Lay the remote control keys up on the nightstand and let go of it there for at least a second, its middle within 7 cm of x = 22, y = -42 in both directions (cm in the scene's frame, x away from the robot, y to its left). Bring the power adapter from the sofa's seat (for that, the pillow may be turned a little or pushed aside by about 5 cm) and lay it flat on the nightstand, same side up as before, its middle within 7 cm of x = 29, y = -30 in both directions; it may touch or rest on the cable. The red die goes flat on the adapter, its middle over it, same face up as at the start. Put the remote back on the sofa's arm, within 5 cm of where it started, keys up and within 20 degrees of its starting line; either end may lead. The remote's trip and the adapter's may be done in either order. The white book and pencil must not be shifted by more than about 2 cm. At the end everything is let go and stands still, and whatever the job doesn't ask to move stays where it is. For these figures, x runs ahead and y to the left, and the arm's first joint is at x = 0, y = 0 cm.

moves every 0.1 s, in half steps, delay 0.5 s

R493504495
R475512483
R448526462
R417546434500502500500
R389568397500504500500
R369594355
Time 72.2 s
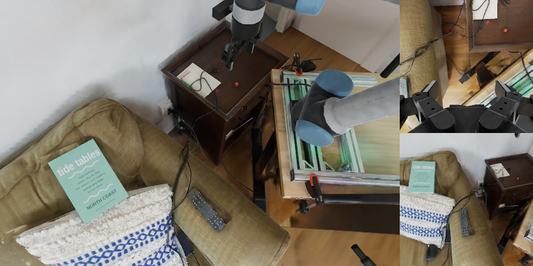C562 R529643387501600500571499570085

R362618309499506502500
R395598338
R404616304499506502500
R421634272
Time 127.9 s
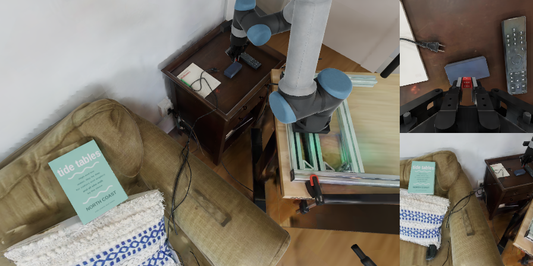C562 R542725466500600499582500557013

hold
hold
R499528502
R498578506
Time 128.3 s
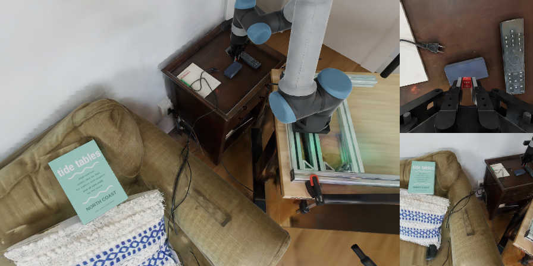C562 R542724467500600500582500557013

R497604505
R499592502
R500568500
R501540496
R501522496
R501512496
R501508496
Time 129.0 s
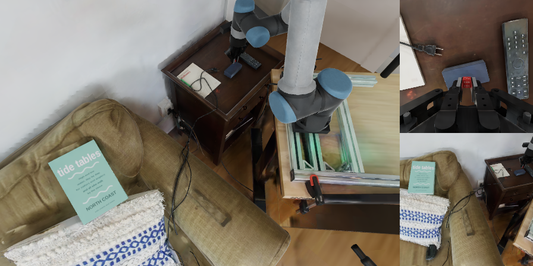C562 R541732468500600500582500557013

R501506496
R502504497
hold
hold
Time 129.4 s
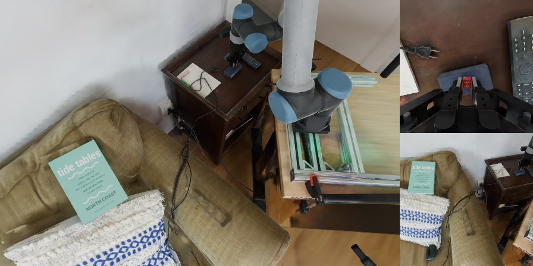C562 R541737468500600500582500557013

hold
hold
hold
R499498502500500500523
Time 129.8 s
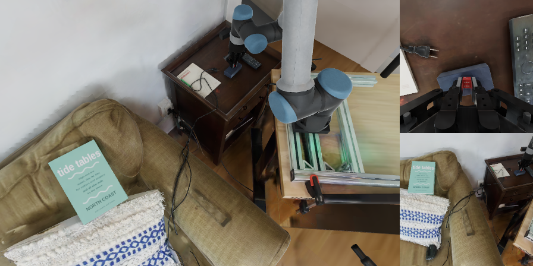C562 R541737468500600500582500557013

R499496502500500500523
R499496502500500500523
R499496502500500500523
R499488502502500501518
R499482502502500501505
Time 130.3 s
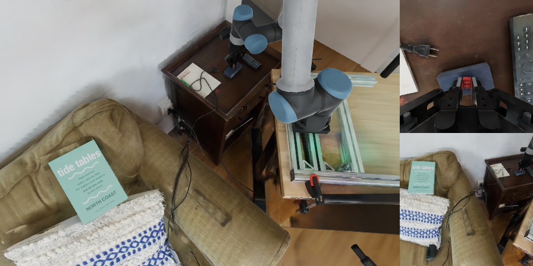C562 R542738468500600499582500557013

R499470502
R500460500
R525446520500494500537
R548436540500488500537
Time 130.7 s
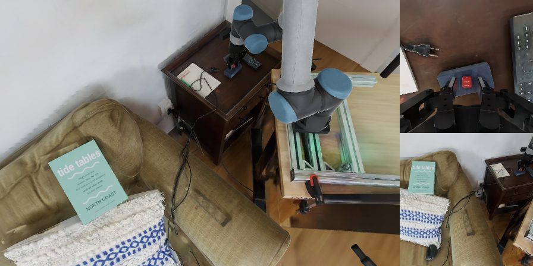C562 R542737467500600499582500557035

R570426560500482500537
R586420573500480500537
R596418580500478500527
R598416584500478500513
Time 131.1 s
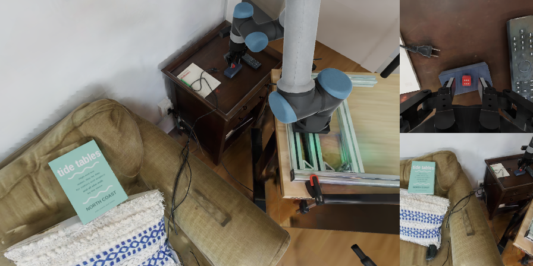C562 R542733468500600500582500557036

R587426574500480500500
R575436564500482500500
R553456543500488500500
R534472528500492500500
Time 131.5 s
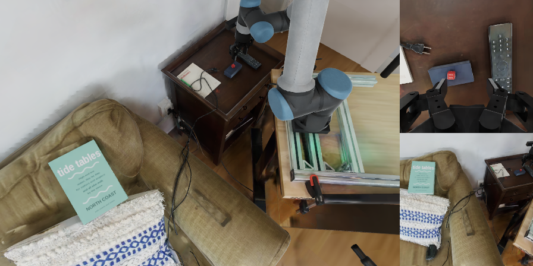C562 R550725475500600500578500563073

R518484517
R509492508
R504496505
R502498504
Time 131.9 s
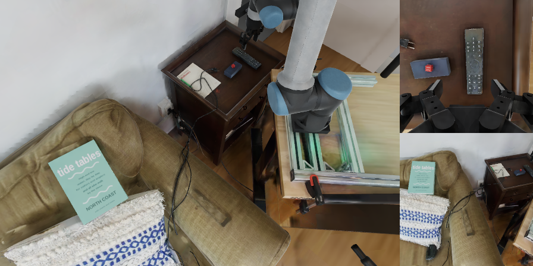C562 R560716484500600500573500569073

hold
hold
hold
hold
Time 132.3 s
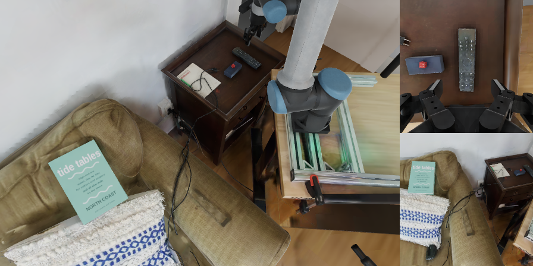C562 R563714485500600499571500570073

hold
R498520503
R492566512
R489626517
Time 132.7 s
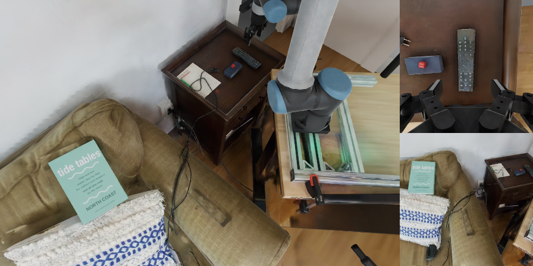C562 R563714486500600500571500570073

R485678514501500498500
R487702505
R488682497
R492632490
R495584489
R498546489
R498524492
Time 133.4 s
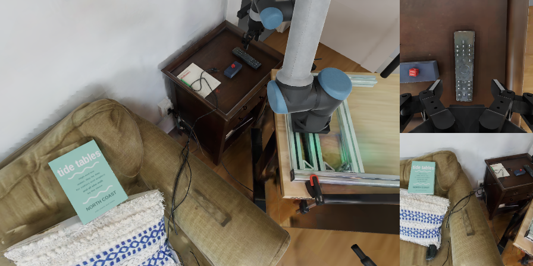C562 R561729489500600500571500570073

R498512492
R498508492
R500506493
R499504494
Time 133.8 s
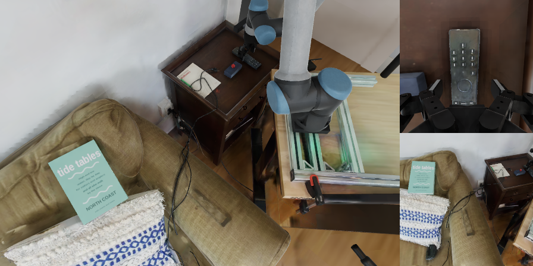C562 R561744488501600501571499570073

R499502497
R501500498
hold
hold
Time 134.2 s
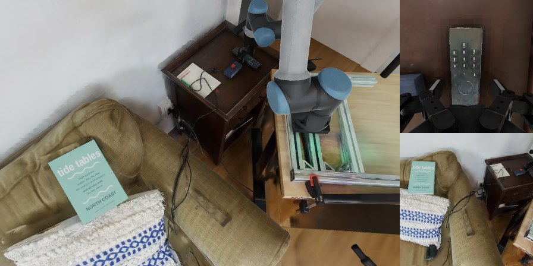C562 R560745488501600500571499570073

R501496503503500499460
R501496503503500499460
R501496503503500499460
R501496503
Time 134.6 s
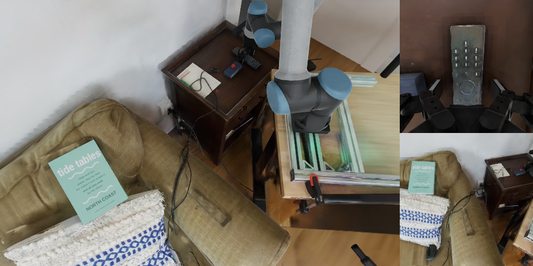C562 R560746487501600500571499570073

R499496502500500500460
R499496502500500500460
R498488499500500500460
R498480499500500500460
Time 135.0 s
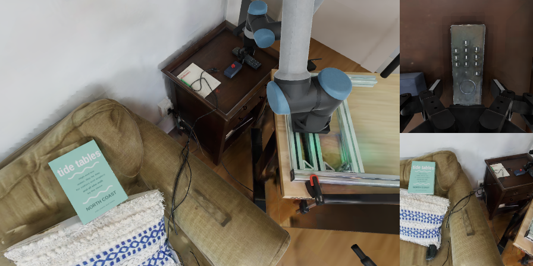C562 R561746487501600501571499570063

R493456495500500500460
R490436490
R478418480
R467408470
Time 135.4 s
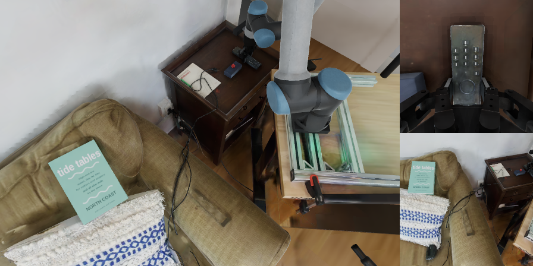C562 R561745487501600501571498570040

R457414463
R453422458
R462444467
R475466476
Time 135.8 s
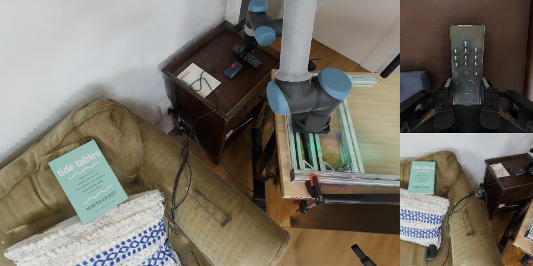C562 R560739487501600501571498570040

R486482485
R494492491
R496498495
R498500496
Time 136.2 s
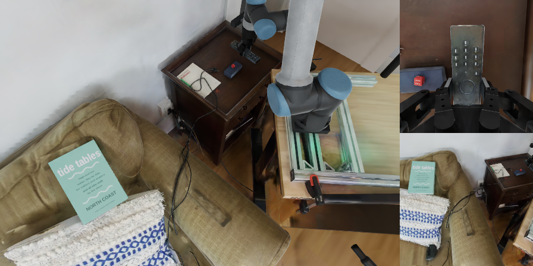C562 R555729483501600502571498570040

hold
hold
hold
hold
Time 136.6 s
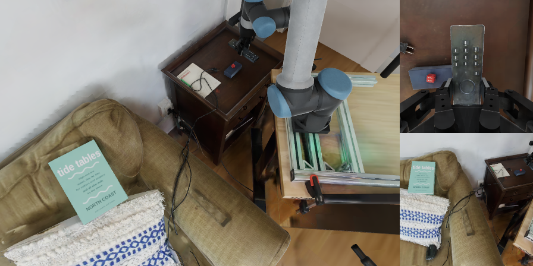C562 R553727481501600502571498570040

hold
R496500499
R483500493
R461500483498502499490
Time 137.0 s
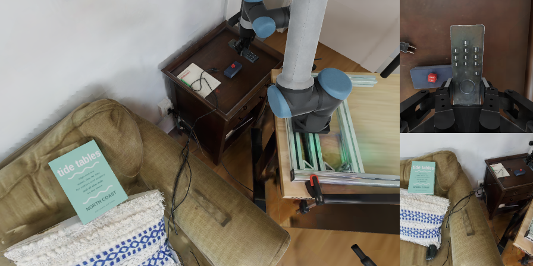C562 R553727481501600501571498570040

R432498468
R404498453497502498490
R375496434
R351496413495502497490
R329494388496502495490
R313494362495502494490
R303492334496502492490
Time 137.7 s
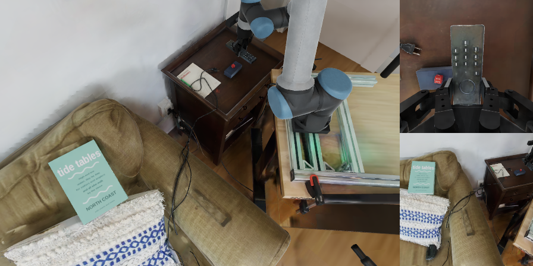C562 R547727478502600500572499570040

R348494364497502493490
R348492340498502492490
R349490314500502493490
R341488272501502491490
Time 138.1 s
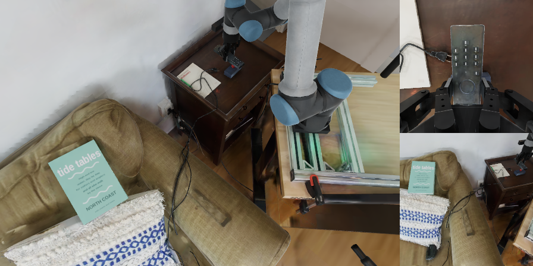C562 R529726467503600499572499569040

R374490312503502492490
R379490284503502492490
R388488256504502491490
R415490301503502492490
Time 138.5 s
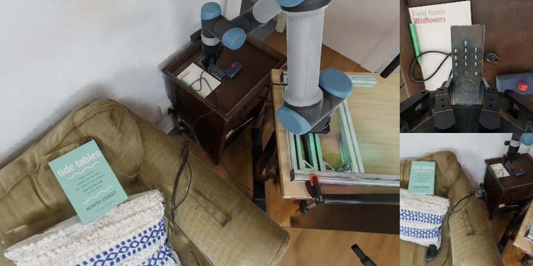C562 R509725448506600497573497569040

R420488266506502492490
R433486236507502490490
R451490285507502493490
R464488252507502493490
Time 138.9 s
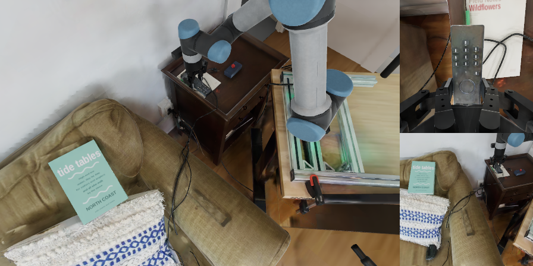C562 R492724422510600498573494568040

R481486230510502492490
R491488283508500496490
R508486258511500495490
R525486243512500496490
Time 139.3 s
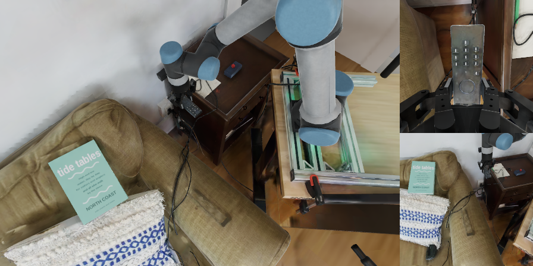C562 R483722393513599500574490567040

R525488297509500497490
R542488279511500498490
R558486273511502498490
R576484261513502499490
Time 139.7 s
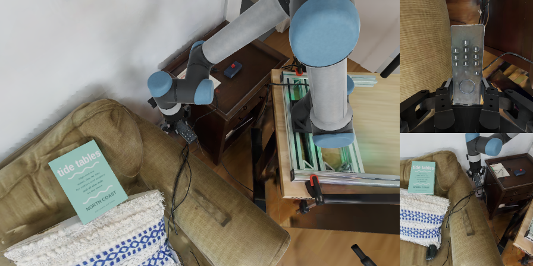C562 R481720365516599503574486566040

R591484261514502500490
R598484276514500500490
R600486302513500502490
R591488335512500501490
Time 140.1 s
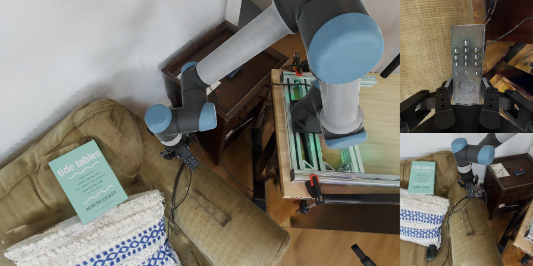C562 R485719337517598508573482565040

R578490369509500501490
R557494406506500502490
R536496440
R520498468
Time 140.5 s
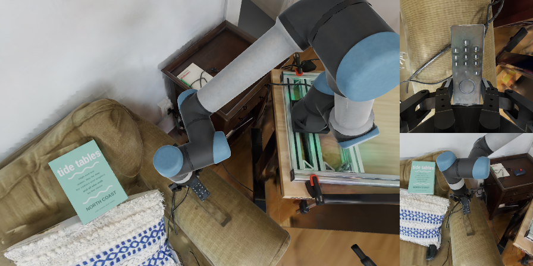C562 R496717309518597513574478564040

R510500482
R503502492
R499502494
hold
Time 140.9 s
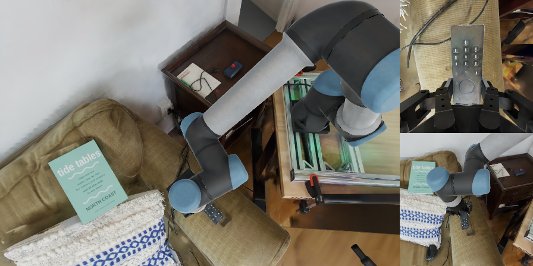C562 R505715294517597517574476563040

hold
R497532498
R498588499503500499490
R500616500504498501490
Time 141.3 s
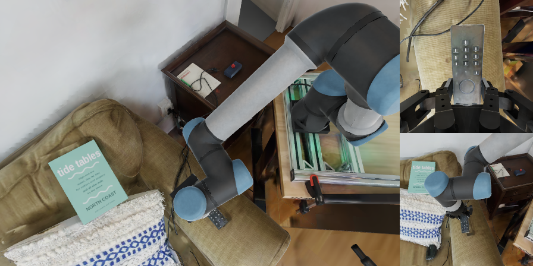C562 R506715292517597517574476563040

R502602501
R503574502
R505544503
R505524503
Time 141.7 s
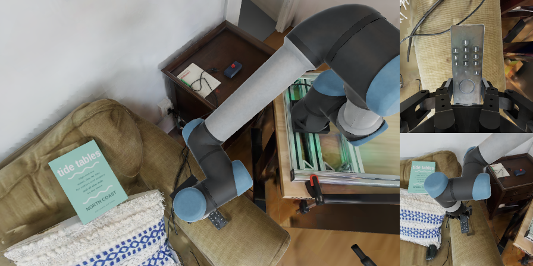C562 R506717292517597517574476563040

R503510502
hold
R502494501
R502494501
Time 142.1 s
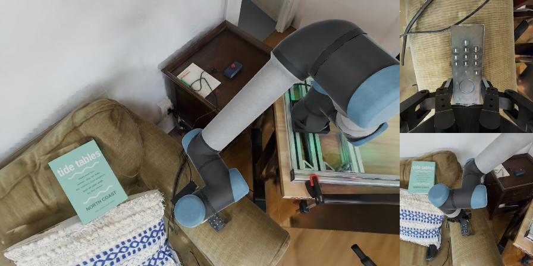C562 R505729292516597519574475563040

R502494501
R502494501500502500526
R502492501500502500526
R502492501500502500526
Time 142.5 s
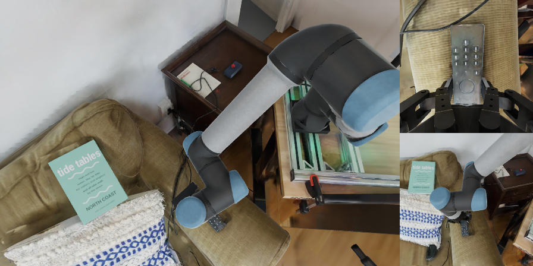C562 R506731292516597519573475563040

R502492501500500500526
R502482501500500500525
R502472501500500500511
R500452500
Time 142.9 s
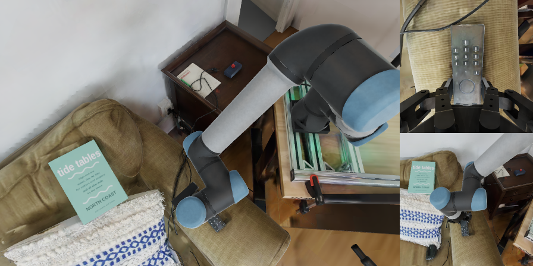C562 R506731292516597519574475563040

R500436500
R509404508490500508500
R516378516480500515500
R525356524473500522500
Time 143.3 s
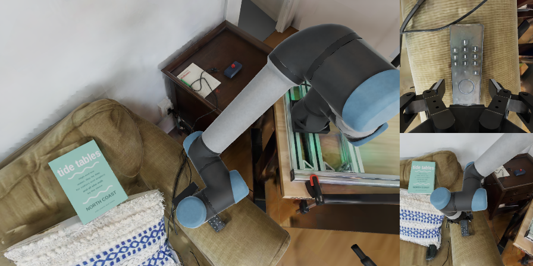C562 R506731292516597520574475563066

R533344530466500528500
R531356529467500526500
R529374525471500524500
R519410518480500515500
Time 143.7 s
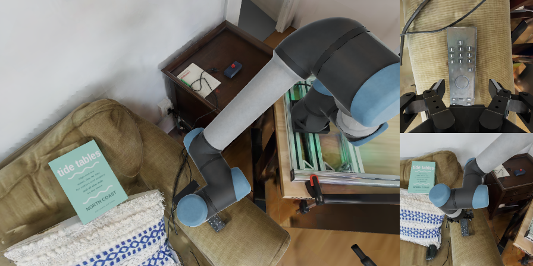C562 R507723293515597518574477563066

R512440511488500511500
R505464506493500507500
R502478504
R499484502
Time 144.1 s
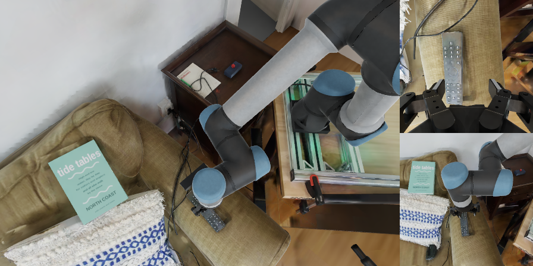C562 R511707296505600505576493565066

R499488502
R497490501
R498492499
R498496499
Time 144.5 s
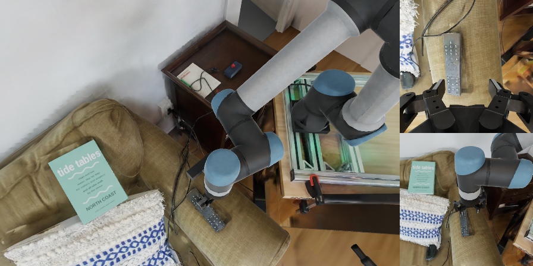C562 R512701297500600501576499565066

hold
hold
hold
hold
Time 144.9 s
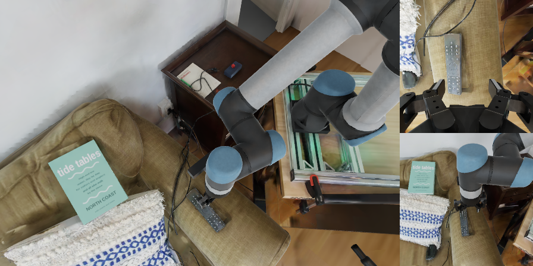C562 R512699298499600500576501565066

hold
hold
hold
hold
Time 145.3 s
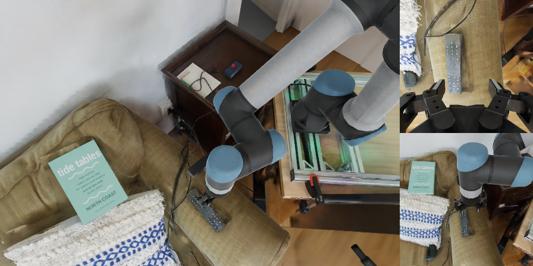C562 R512699298499600500576501565066

hold
hold
hold
hold
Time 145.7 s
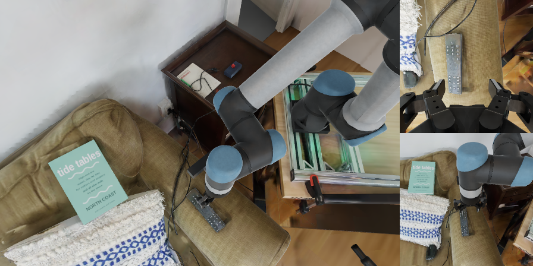C562 R512699297499600500576501565066

hold
